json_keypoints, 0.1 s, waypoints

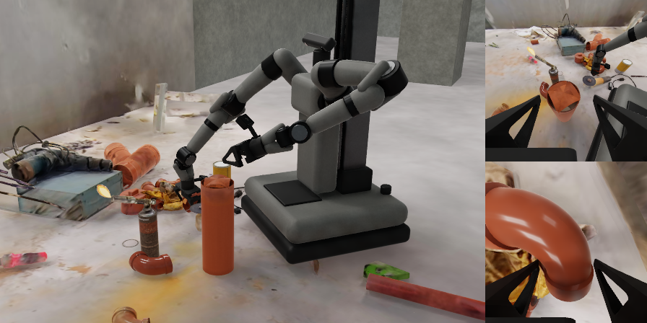R 378 -369 33, -7 -17 -98, -30 94 -14, 90. L 359 144 417, 51 -73 -45, -82 -57 0, 89. Camera 891 1625 974, -33 -88 -34, -94 35 0
{"right": {"points": [386.7, -348.8, 151.0, 395.0, -420.5, 40.5, 361.7, -316.8, 25.4]}, "left": {"points": [297.5, 231.8, 471.5, 313.8, 112.8, 417.1, 403.4, 175.3, 417.1]}}

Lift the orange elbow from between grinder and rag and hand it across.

{"right": {"points": [385.4, -350.4, 150.6, 388.2, -403.1, 37.3, 366.9, -337.5, 27.7]}, "left": {"points": [298.1, 232.9, 471.4, 313.5, 113.4, 417.3, 404.2, 175.7, 417.7]}}
